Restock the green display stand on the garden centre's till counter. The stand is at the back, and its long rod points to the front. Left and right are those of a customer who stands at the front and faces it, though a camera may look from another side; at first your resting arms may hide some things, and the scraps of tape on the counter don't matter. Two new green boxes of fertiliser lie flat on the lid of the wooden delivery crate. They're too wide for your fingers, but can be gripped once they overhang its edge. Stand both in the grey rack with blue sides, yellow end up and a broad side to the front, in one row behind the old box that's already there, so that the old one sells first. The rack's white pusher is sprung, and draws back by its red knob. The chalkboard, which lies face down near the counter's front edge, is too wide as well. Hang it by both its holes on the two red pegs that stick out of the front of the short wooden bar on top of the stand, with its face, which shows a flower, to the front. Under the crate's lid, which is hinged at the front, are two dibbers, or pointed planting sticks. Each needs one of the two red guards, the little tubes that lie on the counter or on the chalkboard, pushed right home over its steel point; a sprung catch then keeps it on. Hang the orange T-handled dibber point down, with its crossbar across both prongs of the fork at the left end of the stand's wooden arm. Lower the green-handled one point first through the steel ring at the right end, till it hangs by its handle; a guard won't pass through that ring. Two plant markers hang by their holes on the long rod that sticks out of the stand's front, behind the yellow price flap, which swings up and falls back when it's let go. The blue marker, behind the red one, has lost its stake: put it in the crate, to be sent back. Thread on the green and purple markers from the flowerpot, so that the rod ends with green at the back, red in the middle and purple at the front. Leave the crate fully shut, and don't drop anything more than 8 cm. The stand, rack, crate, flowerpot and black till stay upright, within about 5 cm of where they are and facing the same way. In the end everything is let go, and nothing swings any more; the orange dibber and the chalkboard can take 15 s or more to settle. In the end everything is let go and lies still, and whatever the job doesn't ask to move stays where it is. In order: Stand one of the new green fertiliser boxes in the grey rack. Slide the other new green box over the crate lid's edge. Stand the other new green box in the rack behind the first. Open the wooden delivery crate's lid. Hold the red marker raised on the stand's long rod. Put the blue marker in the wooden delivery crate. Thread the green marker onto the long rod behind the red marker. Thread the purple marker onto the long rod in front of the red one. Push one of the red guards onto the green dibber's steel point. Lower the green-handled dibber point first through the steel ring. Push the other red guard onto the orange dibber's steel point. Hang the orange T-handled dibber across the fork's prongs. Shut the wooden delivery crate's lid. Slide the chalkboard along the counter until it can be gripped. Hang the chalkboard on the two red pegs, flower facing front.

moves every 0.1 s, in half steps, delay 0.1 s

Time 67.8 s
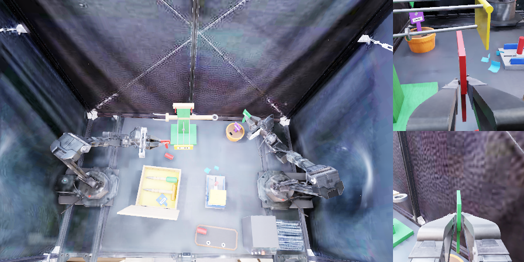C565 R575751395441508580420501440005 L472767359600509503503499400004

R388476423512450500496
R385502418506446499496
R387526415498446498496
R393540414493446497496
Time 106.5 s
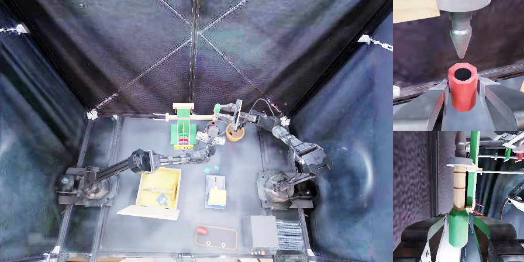C565 R535738392403510524524496597028 L537777394519524595598500481023

R500530500 L499540496
R500520500 L499538496
R500510500 L499538496
L499538496
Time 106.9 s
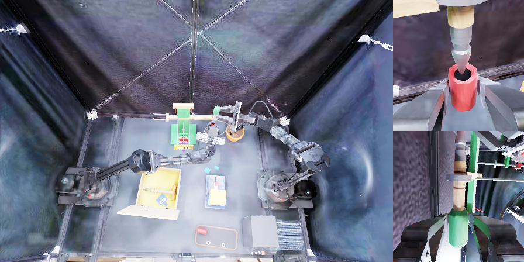C565 R535743392403510524524497597028 L537777394519524595598500481023

L499536496
L499526496
L500516498
L500508498
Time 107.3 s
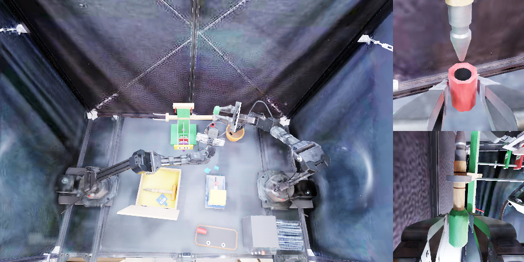C565 R535743392403510524524497597028 L536781394518524595598502481023

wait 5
L500496500
L500494502
L500490502
L502486500
L502476500
L502468500
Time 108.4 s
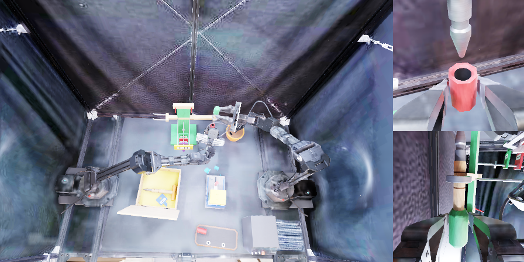C565 R535743392403510524524497597028 L536782394518525595598503481023

L502456500
L504448499
L504434499
L506422501503498493490
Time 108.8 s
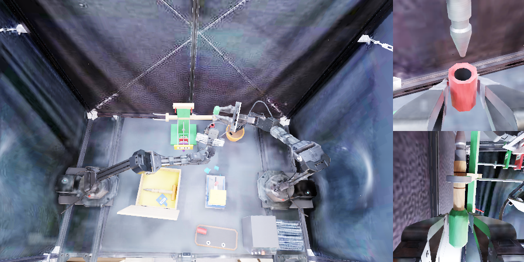C565 R535743392403510524524497597028 L536782394517526595598505481023

L504418501503498493490
L504418501501500492490
L504430499502500502490
L502440500504500512490
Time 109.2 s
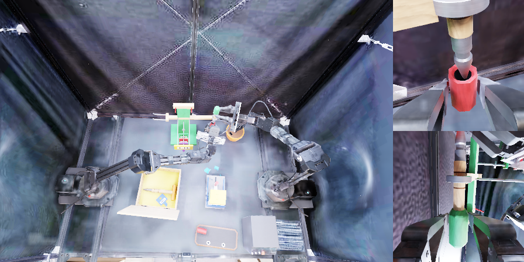C565 R535743392403510524524497597028 L536774394516525595598507482023

L502450498494500503490
L504462497482500489490
L508460499486500476490
L508450501496500466490
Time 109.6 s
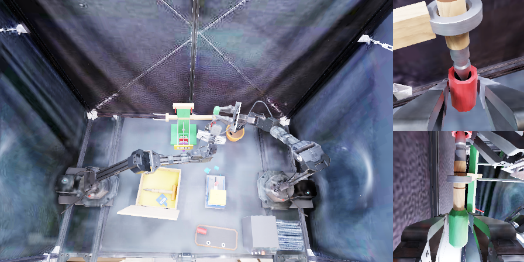C565 R535743392403510524524497597028 L536774393515531594598508481023

L505448507513500469490
L503452506525502482490
L503456504527502502490
L500460502523500516490
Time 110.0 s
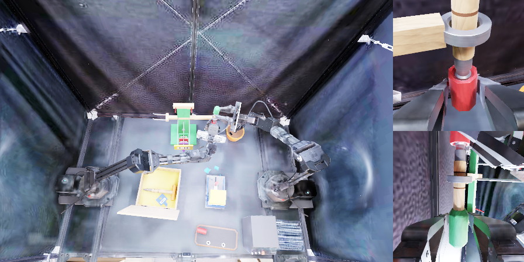C565 R535743392404510524524497597028 L537770394518521596598498482023

L500470500504500512490
R500504498 L502474500488500502490
R500506498 L502472498487500496490
R500506500 L502464500493500493490
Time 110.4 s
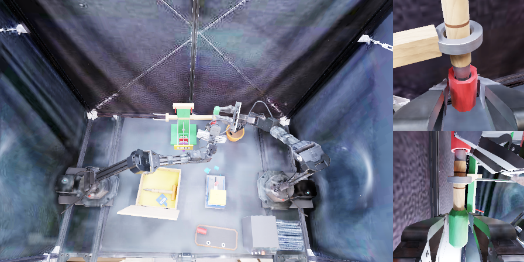C565 R535743392403510524524497597028 L536770394517522596598506481023

R498504500 L502460502499500492490
L503460504501500494490
L503458504501500494490
L502460502501502494490
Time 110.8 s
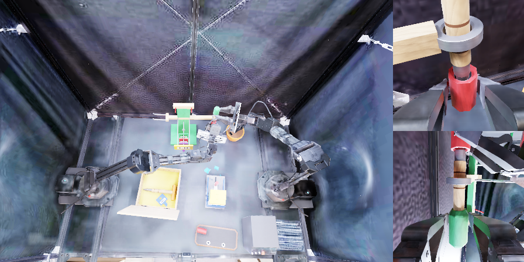C565 R535743392403510524524497597028 L536770393516525595598505482023

L502460502501502494490
L502462502501502494490
L502472502
L502480500
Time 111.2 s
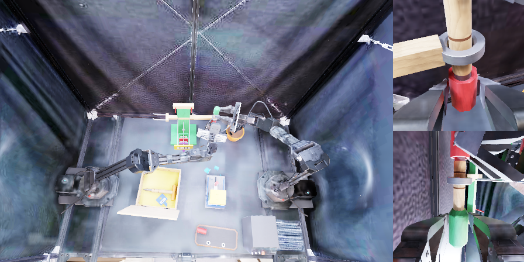C565 R535743392403510524524497597028 L536768394517525595598504482023

L502480500
L502482500
L500484500
L502484500
R500504500 L500484500
R500504498 L500488500
R500504500 L500488500
R500504498 L500488500
R500504498 L500488500
R500504498 L500488500
R500504498 L500488500
R500506498 L500488500
R500506498 L500490500
R500506498 L500490500
R500506498 L500490500
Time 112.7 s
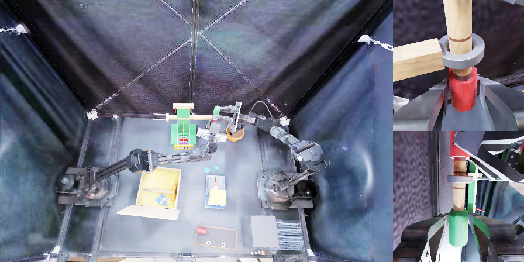C565 R535743393403509524524496597028 L537767394517525595598504481023

R500506498 L500490500
R500506498 L500490500
R500506498 L500490500
R500506498 L500490500
R500506498 L500490500
R500502500 L500494500
R502500500 L500498500
L500498500500498498507
L500500498
L500500498500498498517
L500502498500500498517
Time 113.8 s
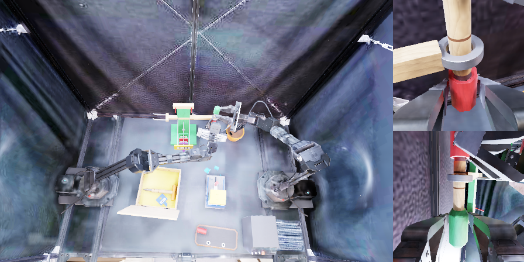C565 R535744392404511524524496597028 L537763394518522596598502481029

R500506502 L495522472496498503511
R503516504 L488536451497498509500
R502522502 L487542419496506515500
R500524498 L492560392496514523500
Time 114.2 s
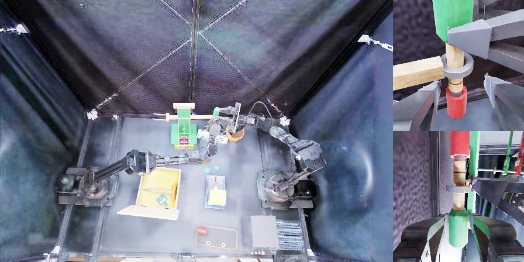C565 R535747393404512524524497597028 L536756387520521596598499480039

R498524498 L504598362491522534500
R498524498 L509610343490526536500
R500510500 L497614344481524546500
L484616351475522557500
